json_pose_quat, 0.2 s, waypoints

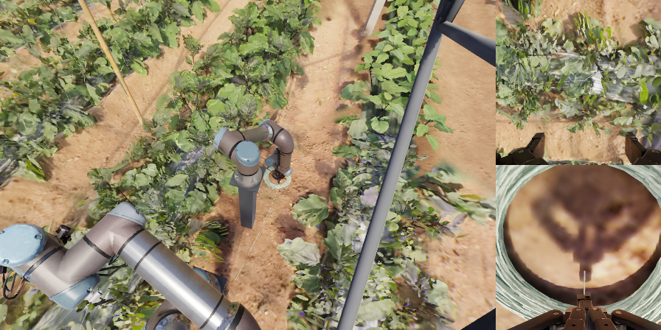R -143 -726 104, -19 39 -90, -91 -42 1, 1. L 366 362 1214, 46 -1 -89, -1 100 -1, 88. Camera -215 348 1941, 17 -52 -83, -95 -32 0
{"right": {"position": [-0.143, -0.726, 0.104], "rotation": [0.117, -0.822, 0.524, 0.188], "gripper": 0.001}, "left": {"position": [0.366, 0.362, 1.214], "rotation": [0.235, -0.008, 0.972, -0.005], "gripper": 0.088}}

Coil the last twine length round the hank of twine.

{"right": {"position": [-0.141, -0.724, 0.100], "rotation": [0.119, -0.823, 0.523, 0.189], "gripper": 0.000}}
